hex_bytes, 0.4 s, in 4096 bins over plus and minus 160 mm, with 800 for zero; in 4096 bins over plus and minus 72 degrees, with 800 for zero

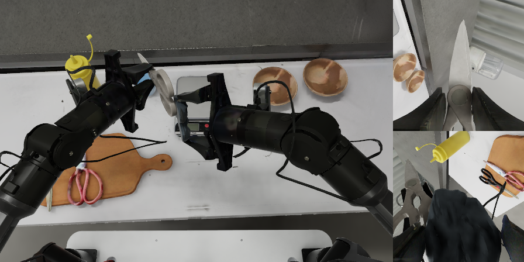R -22 506 238, -76 53 38, 13 69 -71, 74. L -100 513 334, 50 36 78, -6 -89 45, 25. Camera 863, -1 92 39, 100 1 0

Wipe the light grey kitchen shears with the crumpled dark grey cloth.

8858087C47F77F6802AB37F67FD8008017FD7EFFFF
